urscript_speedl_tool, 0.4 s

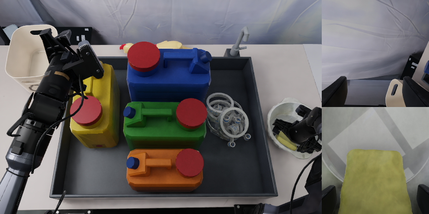R 469 861 274, 3 100 4, 80 0 -60, 90. L -210 493 395, -1 33 94, 27 91 -32, 61. Camera 920, 1 91 42, 100 -1 0

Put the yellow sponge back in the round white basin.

speedl(in_tool([0.000, 0.000, -0.049, 0.00, 0.00, 0.00]), a=5) # right
rq_move(24) # right
speedl(in_tool([0.000, 0.000, 0.000, 0.00, 0.00, 0.00]), a=5) # left
rq_move(96) # left
